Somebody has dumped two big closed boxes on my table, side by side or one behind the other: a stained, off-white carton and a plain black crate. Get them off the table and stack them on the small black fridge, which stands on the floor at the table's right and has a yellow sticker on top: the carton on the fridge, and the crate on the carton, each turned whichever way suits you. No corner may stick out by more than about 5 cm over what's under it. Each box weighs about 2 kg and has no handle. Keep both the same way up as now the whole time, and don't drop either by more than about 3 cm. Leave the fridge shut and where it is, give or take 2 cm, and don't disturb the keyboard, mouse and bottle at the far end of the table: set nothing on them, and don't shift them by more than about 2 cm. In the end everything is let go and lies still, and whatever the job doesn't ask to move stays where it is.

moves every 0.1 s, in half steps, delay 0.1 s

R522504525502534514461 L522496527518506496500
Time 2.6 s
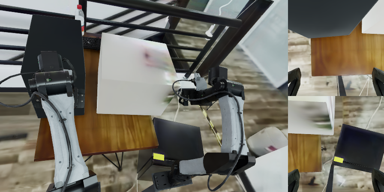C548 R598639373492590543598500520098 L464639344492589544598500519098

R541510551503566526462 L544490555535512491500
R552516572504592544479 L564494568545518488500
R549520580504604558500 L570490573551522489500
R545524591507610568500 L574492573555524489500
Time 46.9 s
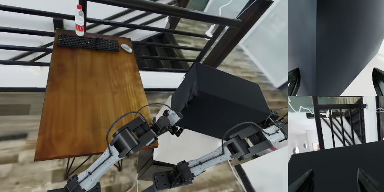C548 R712642385509525596495597475059 L609679373583501555555488417099

R437486525506478517500 L573466413508540487500
R454484530505488509500 L550516435496536497500
R471488522503494506500 L519520477496516499500
R489492512503500504500 L491524519496496499500
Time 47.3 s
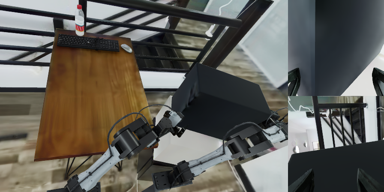C548 R713643385508525597495597475059 L610680373582501557557488419099

R522488501501512494500 L463520511496488501500
R553482491500522486500 L438516502494482501500
R549484491500520486500 L445510497496484499500
R537486493501514490500 L465474509503486492500
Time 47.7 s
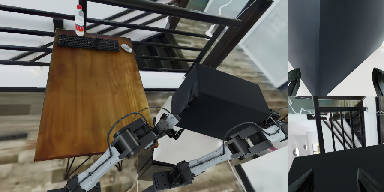C548 R715642386513525596497597476059 L605687371581509558559487420099

R520492497499508496500 L488444516508490485500
R514494496500506498500 L494444513508492485500
R510494497 L494452513506494487500
R508496497 L495458511506494487500
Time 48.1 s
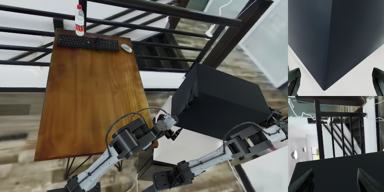C548 R718641386517524596499597475059 L603687371579509560561487422099

R508496497 L495460511506494487500
R506496497 L495460511506494487500
R506496497 L495460511506496487500
R506498497 L495462511504496487500
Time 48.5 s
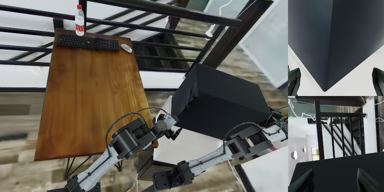C548 R718641386517525595500597475059 L603687371579509561561487422099

R506498497 L495462511505496489500
R505498495 L495464509505496489500
R505498495 L497464508505496489500
R506498497 L497462508505496489500
R506498497 L497464508505496489500
R506498497 L497464508505496489500
R506498497 L497464508505496489500
R506498497 L497462508505496489500
R506498497 L497464508505496489500
R504498497 L497464508505496489500
R504496497 L497468508505496489500
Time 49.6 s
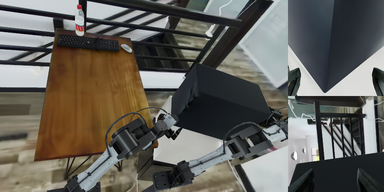C548 R718641386518525595499597475059 L603686371579508561561487422099

R502496498 L497470508505496491500
R502496498 L497470508505496491500
R502496500 L497472508505496491500
L497472508505496491500
L497472508505496491500
L497472508505496491500
L497472508505496491500
L497474506503498492500
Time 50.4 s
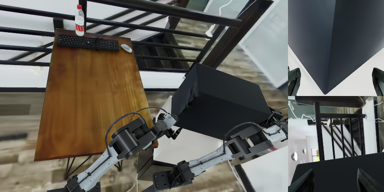C548 R719641386518525595499597475059 L603685371579507561562487422099

L499478506503498494500
L499478506503498494500
L499478506503498494500
L499480506503498494500
L499480506503498494500
L499480506503498494500
L499480506503498496500
L499480506503498496500
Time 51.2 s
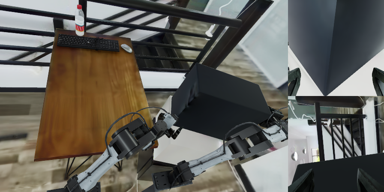C548 R719640386518524595499597475059 L603684371579506562562487423099

L499482506
L499482504
L499482504
R509494481502502500500 L485478494
R517486461504504499500 L474476483
R530476435506506497500 L453474468
R532466421508504497500 L442474459
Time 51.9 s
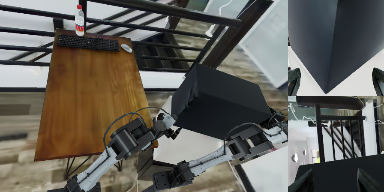C548 R721640382521524595498597476059 L600683370578505562562487423099

R523464430508502497500 L446478461
R511472444506498499500 L455478468501498496500
R495490475503494504500 L473484481
R487500494503492504500 L487490492
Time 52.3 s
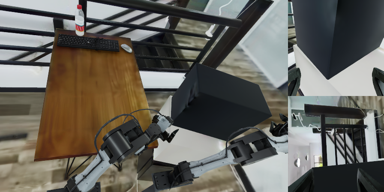C548 R728634368528520594501598479059 L592680363578505562562487423099

R483506508501490504500 L494496499
R483508510501492504500 L496502501
R485510510501492504500 L496502501
R485508510501494504500 L496502501
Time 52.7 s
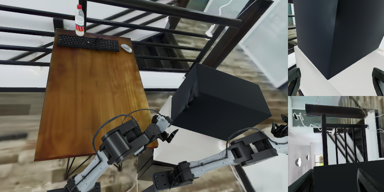C548 R728633367527519594501598480059 L592679363578504562562486423099

R485508510501494504500 L496502501
R485508510501494504500 L496502501
R485508510501494504500 L496502501
R485508510501494504500 L496502501
R487508508501494504500
R487508508499494504500
R491506505
R492504503
